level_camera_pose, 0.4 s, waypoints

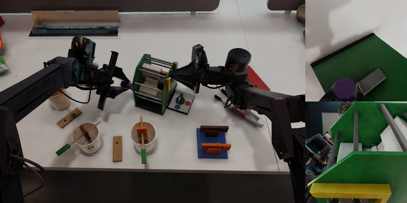R 40 588 505, -100 0 7, 0 100 -1, 10. L -104 627 500, 60 72 35, 31 -61 73, 18. Camera 711, -3 82 57, 100 4 0
R510647376400500507500600499010 L474657375560572535531439573018

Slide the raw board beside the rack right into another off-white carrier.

R512647375400500506500600499010 L474657375560572535531439573005
